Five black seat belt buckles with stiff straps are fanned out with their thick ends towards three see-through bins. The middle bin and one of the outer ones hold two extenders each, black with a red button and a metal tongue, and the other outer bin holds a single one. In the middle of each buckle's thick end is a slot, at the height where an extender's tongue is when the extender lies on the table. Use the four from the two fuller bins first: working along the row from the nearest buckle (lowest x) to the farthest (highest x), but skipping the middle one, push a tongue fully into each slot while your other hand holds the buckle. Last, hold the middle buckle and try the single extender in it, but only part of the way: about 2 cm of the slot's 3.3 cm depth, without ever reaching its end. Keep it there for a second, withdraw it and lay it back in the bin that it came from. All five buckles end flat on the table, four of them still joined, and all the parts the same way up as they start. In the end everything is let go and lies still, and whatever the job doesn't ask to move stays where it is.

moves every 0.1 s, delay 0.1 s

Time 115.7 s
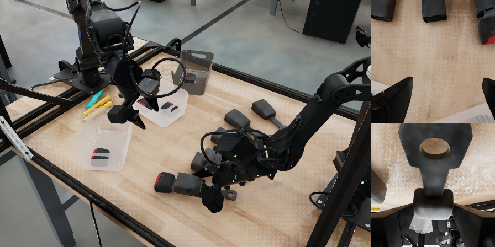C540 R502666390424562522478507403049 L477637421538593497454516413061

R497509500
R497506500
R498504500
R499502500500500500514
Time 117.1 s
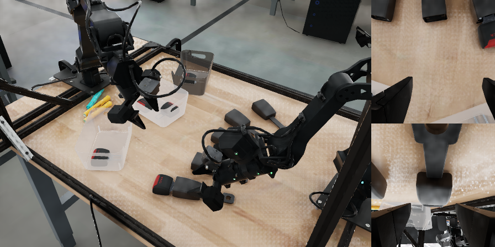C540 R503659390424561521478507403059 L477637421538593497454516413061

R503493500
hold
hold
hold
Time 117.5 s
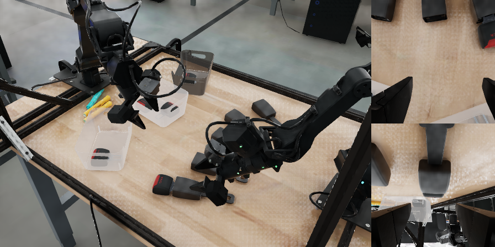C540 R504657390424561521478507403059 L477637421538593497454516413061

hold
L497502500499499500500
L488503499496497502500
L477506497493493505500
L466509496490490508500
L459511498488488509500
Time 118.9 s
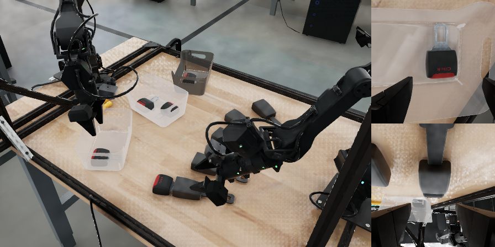C540 R504657390424561521478507403059 L437649424512597478496478403061

hold
hold
hold
hold
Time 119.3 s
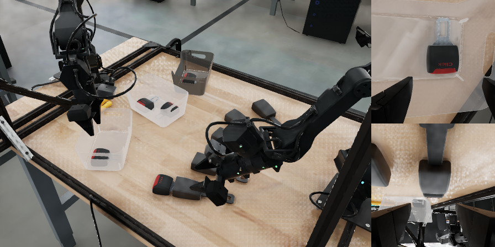C540 R504657390424561521478507403059 L437649424512597478497478403061

R503501507500501500500
R510500524499505502500
R521500542498509503500
R528500548498511504500
R528500543499511504500
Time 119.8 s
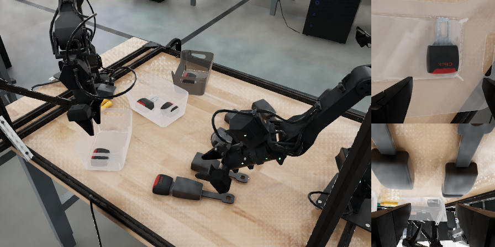C540 R511657404424559529467504406059 L437649424512597478497478403061

R521500528500507503500
R509500512500503502500
R502500502
hold
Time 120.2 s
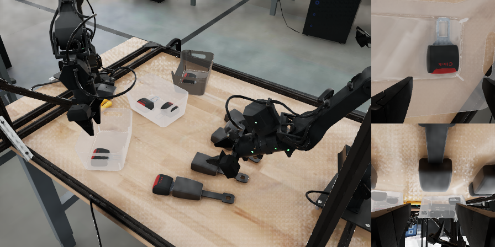C540 R516657411425556534461503408059 L437649424512597478497478403061

hold
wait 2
R499503500500500500508 L501505499
R499506501500500500508 L502512497
R499504501500500500506 L501510498
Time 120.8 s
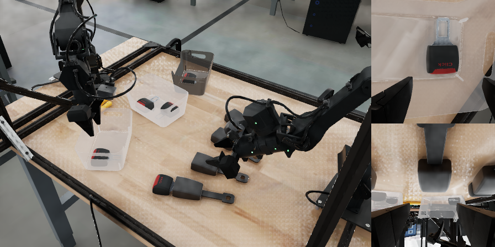C540 R516658411425556534461503408066 L437651424512597477496478403061

R499504500 L501509498
R498505500 L502511497
R499507500 L502514497
R499507500 L502514497
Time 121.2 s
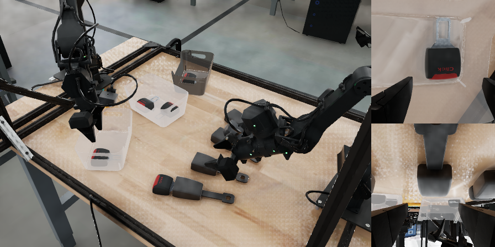C540 R516660411425556534461503408067 L438655423512597477496478403061

R498506500 L502514497
R498507501 L502515497
R498507501 L502515497
R498507501 L502514497
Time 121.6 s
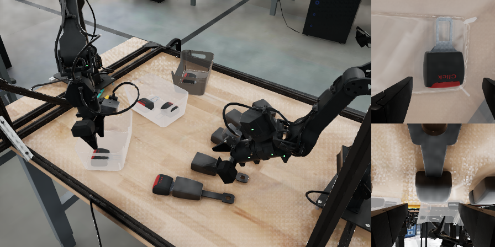C540 R515663411425556533461503408067 L439661422512597477496478403061

R498506501 L503514497
R499507500 L503514497
R498506500 L502514496
R499507501 L501514496
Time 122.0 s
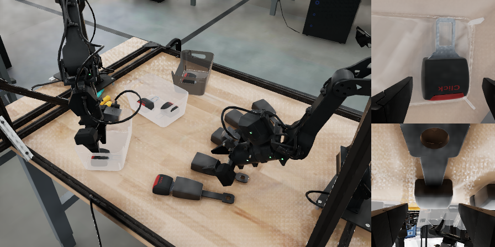C540 R514666411425557533461503408067 L439666420512597477496478403061

R498508501 L501512497
R497509500 L502511498
R498507501 L502508499
R499505501 L501506499
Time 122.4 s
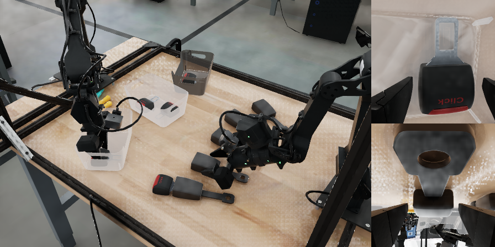C540 R514669412425557533461503408067 L440670419512597477496478403061

R499503501500499500460 L500503499499500500460
R499501500500499500460 L501501499499500500460
R500500501500500500460 L501500500500500500460
R499499500500500500460 L500500500500500501460
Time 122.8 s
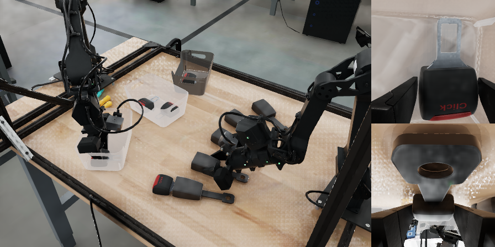C540 R514670412424557533461502408050 L440671419512596477496477403052

R499500500500500500460 L500500500500500501460
R500500500500500500460
R500495500 L500496501
R499490500 L500492502
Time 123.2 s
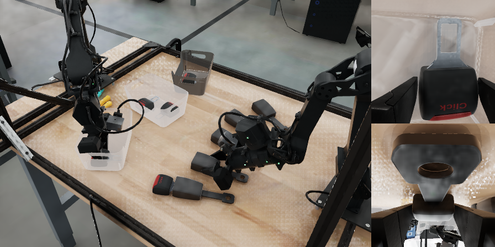C540 R514669412425557533461502408050 L440671419512597477497477403052

R499478502 L499482505
R498469504500500499490 L499473506
R498460506499500498490 L499464508
R498455506499500498490 L498460509
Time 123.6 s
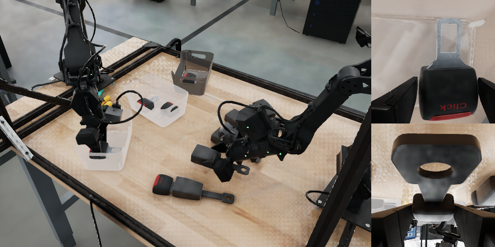C540 R513659413426559533461503408050 L440661422512597477497477403052

R497455506499500498490 L498462509
R497460507499500497490 L498466509
R498471506 L499476506
R499481504499500499490 L499483504
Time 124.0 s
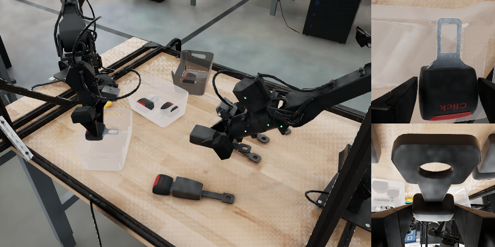C540 R512644416428562532462503408050 L439648425512597477497477403052

R499491502 L500492501501508497490
R499495501 L500497500502517495490
R499498501 L500500500503522494490
L499499500503522495490
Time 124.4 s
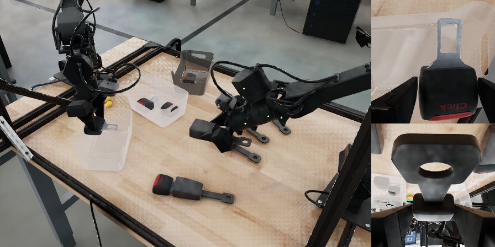C540 R512642416429563531462502408050 L439646425512597477477480405052

R500498500 L499499500502513497490
R500498500 L500500500501504499490
hold
hold
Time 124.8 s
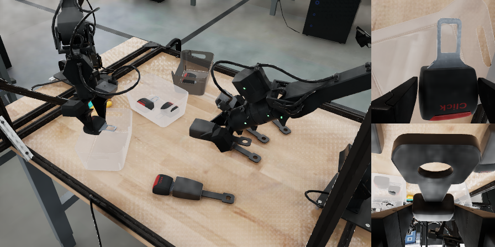C540 R512641416429563531462502408050 L439646425512597477466483408052

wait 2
L506499499
L522498495499501501490
L544497492499502502490
L563496492498503503490
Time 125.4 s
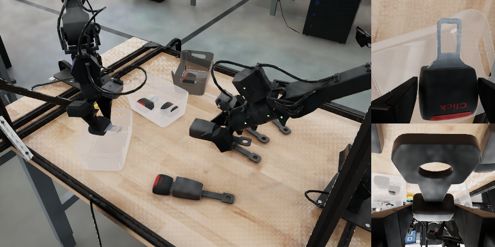C540 R512641416428562531462502408050 L448645423511597476465481408052

L576496496497503502490
L580497503496503501490
L577499510496503501490
L563500514496503500490
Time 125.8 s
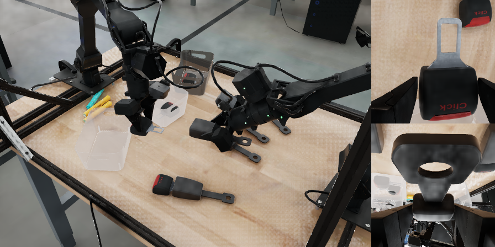C540 R512641416428562531462502408050 L479645424507596472463476410052

L539499511497502500490
L515500504
L502500500
hold
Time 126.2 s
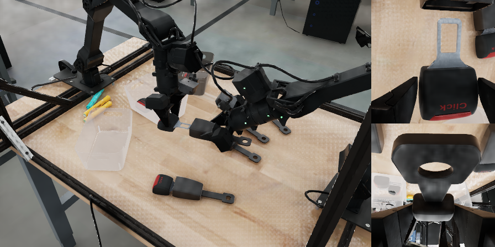C540 R512641416428562531462502408050 L489645427506595469461474412052

hold
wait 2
L502498499
L505497498
L507497497
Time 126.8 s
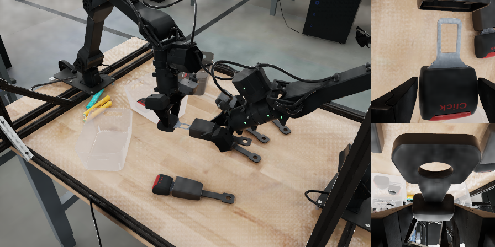C540 R512641416428562531462502408050 L490644426506595469461474412052

L507498497
L506500497
L506501498
L506501497
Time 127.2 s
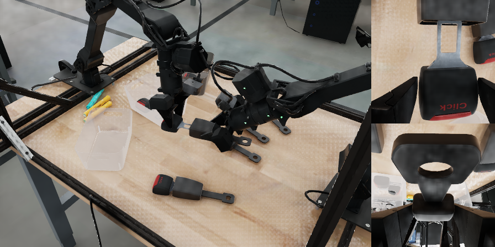C540 R512641416428562531462502408050 L492645425506595469461474412052

L507500498
L505499498
L505499499
L505499498
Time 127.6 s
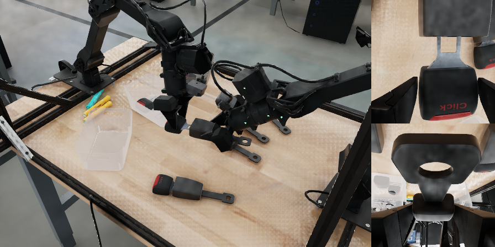C540 R512641416428562531462502408050 L495644424506595469462474412052

L505499498
L504500498
L503499498
L504499498
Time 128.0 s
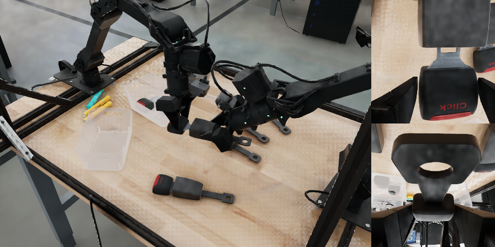C540 R512641416428562531462502408050 L496644423506595469461474412052

L505499498
L504500499
L504499499
L504499498
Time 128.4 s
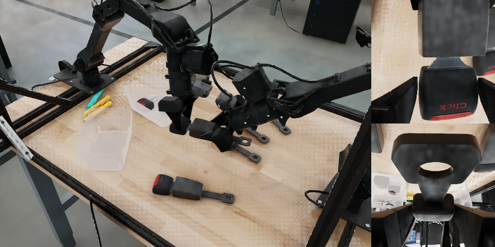C540 R512641416428562531462502408050 L498644423506595469461474412052

L505499498
L504500498
L502500499
hold
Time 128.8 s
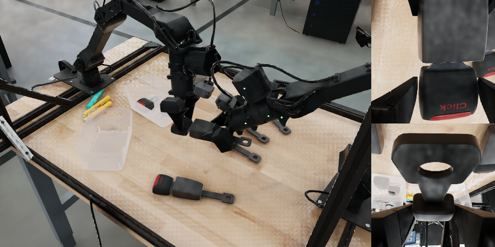C540 R512642416429563531462502408050 L498644422505595469462474412052

hold
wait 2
L501501501498500495490
L500503500496500490490
L499504500496500488490
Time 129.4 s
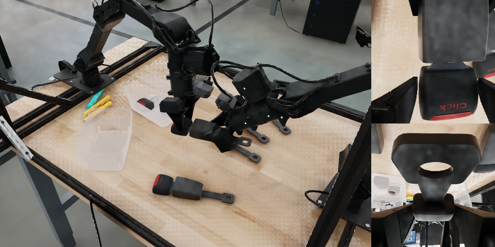C540 R512642416429563531462502408050 L499645422511594467460474412052

L500503500496500489490
L500501500497500494514
L500500500499500498510
L500499500500500500508
